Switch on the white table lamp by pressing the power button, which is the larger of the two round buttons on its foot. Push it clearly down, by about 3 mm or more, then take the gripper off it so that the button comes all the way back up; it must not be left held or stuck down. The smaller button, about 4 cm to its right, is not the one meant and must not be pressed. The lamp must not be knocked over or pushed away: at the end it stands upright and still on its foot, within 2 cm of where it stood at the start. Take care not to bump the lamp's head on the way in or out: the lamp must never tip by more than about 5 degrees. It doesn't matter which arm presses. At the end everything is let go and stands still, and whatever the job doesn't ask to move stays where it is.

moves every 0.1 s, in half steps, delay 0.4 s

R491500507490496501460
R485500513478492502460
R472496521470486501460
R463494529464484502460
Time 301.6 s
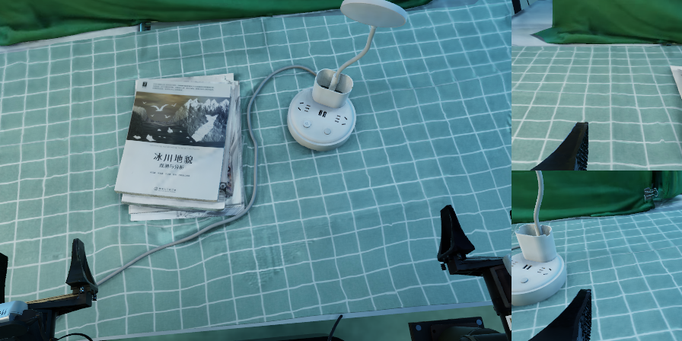C570 R580630283493521598599511505100 L421634269480521596598503519100

R457498534462480500460
R450500537460480500463
R442504543460480498479
R435506548460478498500
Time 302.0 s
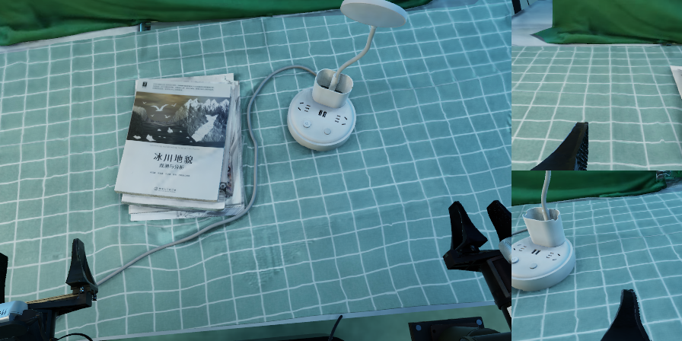C570 R577630285488533594599512508045 L421634269480521596598503519100

R431510550462480494500
R429512549465482493500
R440512540473488493500
R444514543477492492500
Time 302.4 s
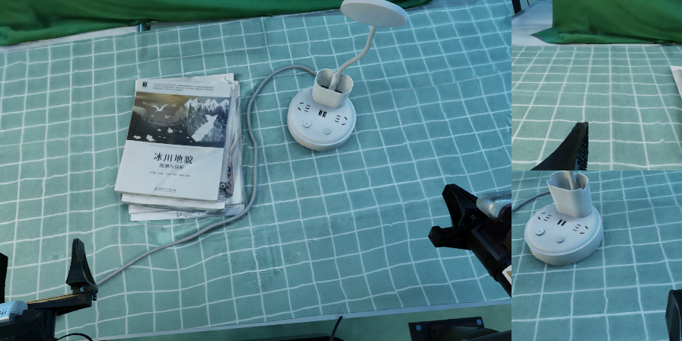C570 R569630292479554582598515515000 L421634269480521596598503519100

R441518547477492490500
R439520550477492490500
R439524552479496488500
R439528550481498488500
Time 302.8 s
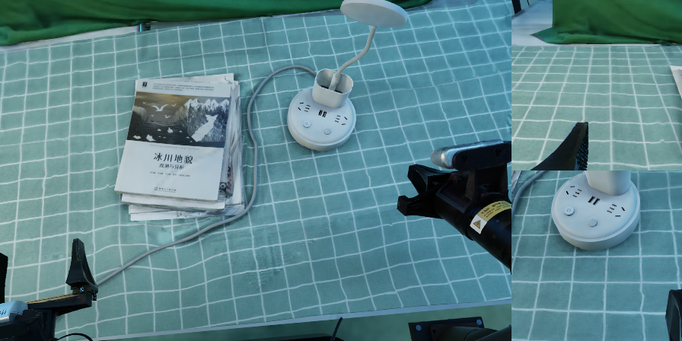C570 R558632300473569567596517521000 L421634269480521596598503519100

R439528552483500488500
R443532553485502489500
R444536555487502487500
R447538553487504487500
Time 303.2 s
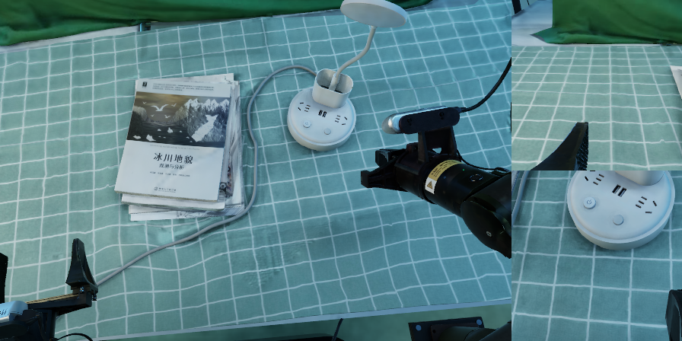C570 R546637309476580555597514522000 L421634269480521596598503519100

R451538553489506487500
R459538548491508487500
R468534543495508489500
R474528536497506492500
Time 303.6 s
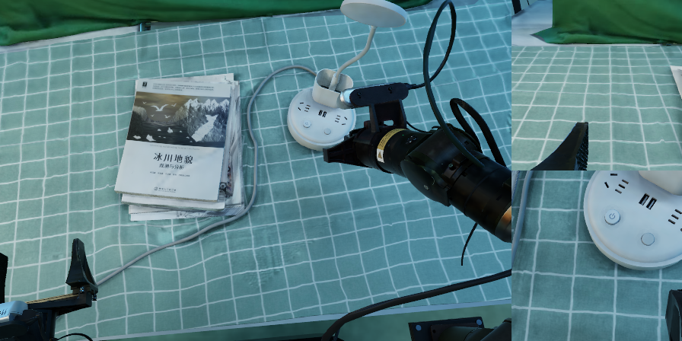C570 R536643318481586548598510520000 L421634269480521596598503519100

R481520526497504492500
R488516523499504494500
R492514519499504494500
R494512518499502494500
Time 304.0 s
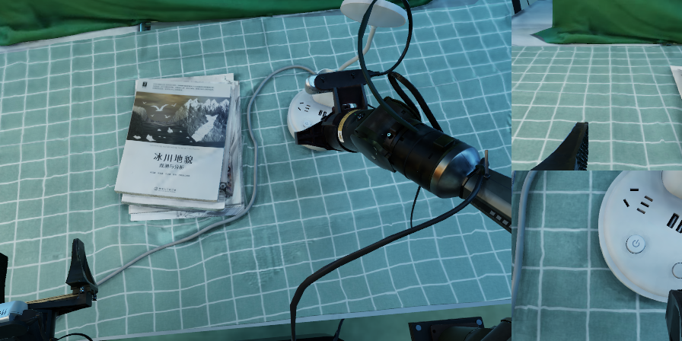C570 R530649324487589544599507515000 L421634269480521596598503519100

R494512516499502494500
R495510514501502494500
R495510514501502494500
R495510514501502494500
